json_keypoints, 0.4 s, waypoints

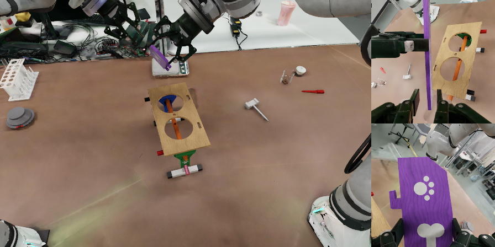R 428 24 405, -45 77 -45, 51 64 58, 72. L 525 90 412, -33 -61 -72, -44 77 -45, 30. Camera -202 3 857, 62 -6 -79, -10 -99 0
{"right": {"points": [482.5, -68.6, 458.8, 405.2, -5.6, 377.8, 451.6, 53.0, 431.2]}, "left": {"points": [564.7, 162.9, 497.6, 513.5, 108.8, 400.3, 535.7, 70.3, 422.8]}}

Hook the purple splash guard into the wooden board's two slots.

{"right": {"points": [492.2, -61.4, 456.9, 424.0, 14.7, 388.9, 452.2, 47.7, 417.5]}, "left": {"points": [564.8, 162.9, 497.6, 513.7, 108.7, 400.3, 535.8, 70.3, 422.7]}}
